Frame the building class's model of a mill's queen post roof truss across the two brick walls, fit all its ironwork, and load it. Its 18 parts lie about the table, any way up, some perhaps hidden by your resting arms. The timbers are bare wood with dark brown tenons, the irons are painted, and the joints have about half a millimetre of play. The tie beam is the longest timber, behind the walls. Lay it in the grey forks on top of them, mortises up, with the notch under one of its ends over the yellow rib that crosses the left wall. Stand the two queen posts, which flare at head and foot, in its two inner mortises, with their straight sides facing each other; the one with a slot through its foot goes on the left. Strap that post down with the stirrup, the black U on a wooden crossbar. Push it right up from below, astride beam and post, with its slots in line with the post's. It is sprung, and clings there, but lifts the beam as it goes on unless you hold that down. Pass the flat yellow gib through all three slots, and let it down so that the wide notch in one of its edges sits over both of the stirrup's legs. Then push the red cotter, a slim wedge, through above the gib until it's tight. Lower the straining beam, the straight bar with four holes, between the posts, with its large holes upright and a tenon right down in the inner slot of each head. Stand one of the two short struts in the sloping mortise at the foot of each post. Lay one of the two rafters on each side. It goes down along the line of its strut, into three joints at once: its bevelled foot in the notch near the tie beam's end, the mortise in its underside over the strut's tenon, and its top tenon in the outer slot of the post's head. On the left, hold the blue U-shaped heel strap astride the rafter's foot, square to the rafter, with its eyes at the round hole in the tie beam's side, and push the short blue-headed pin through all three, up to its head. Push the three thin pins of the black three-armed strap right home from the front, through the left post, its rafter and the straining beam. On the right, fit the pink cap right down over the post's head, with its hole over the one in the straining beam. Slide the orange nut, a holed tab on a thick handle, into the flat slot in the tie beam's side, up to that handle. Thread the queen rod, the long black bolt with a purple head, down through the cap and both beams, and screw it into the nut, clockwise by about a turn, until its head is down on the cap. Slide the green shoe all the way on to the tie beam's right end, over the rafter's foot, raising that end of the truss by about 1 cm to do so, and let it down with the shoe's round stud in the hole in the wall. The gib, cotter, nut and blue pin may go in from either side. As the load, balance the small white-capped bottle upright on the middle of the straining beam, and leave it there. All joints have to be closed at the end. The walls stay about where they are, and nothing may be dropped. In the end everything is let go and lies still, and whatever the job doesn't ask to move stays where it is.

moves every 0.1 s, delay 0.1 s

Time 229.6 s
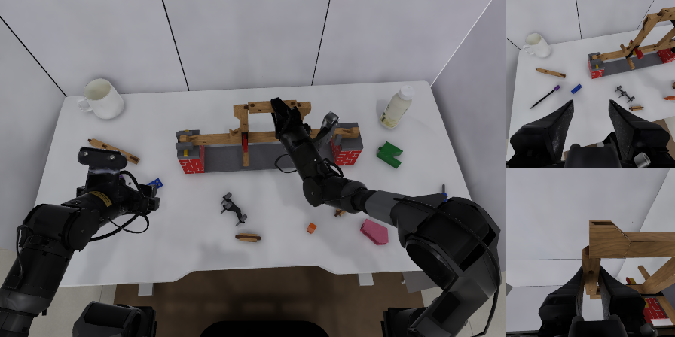C563 R509646366461498592499600502020 L440648318512578562598499482058

R499508500
R499508500
R499508500
R499508500499499500490
R499508500
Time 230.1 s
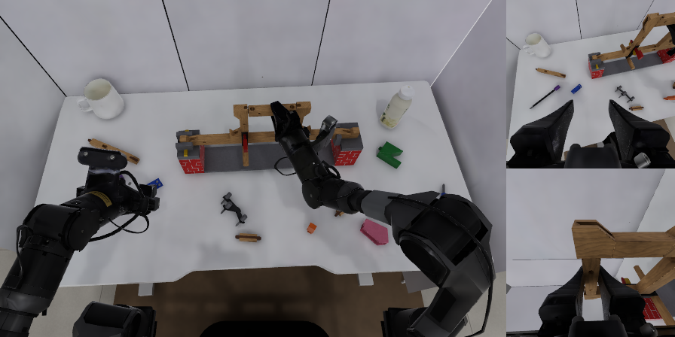C563 R509649366461498592499600502020 L440648318512578562598499482058

R499506500
R499505500
R499505500
R499505500
R499505500
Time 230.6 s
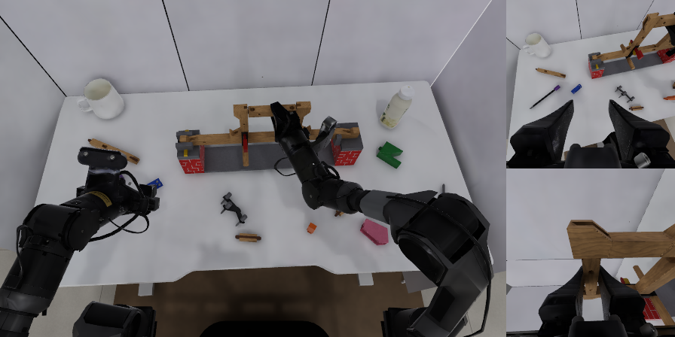C563 R509650366461498592498600502020 L440648318512578562598499482058

R499505499
R500504499
R500504500
R500504500
R500504500
R500504500
R500503500
R500503500
R500503500
R500503500
R500503500
R500503500
R500503500
R500502500
R500502500
R500502500
R500502500
R500502500
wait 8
R500497500501500500514 L504503501499498497489
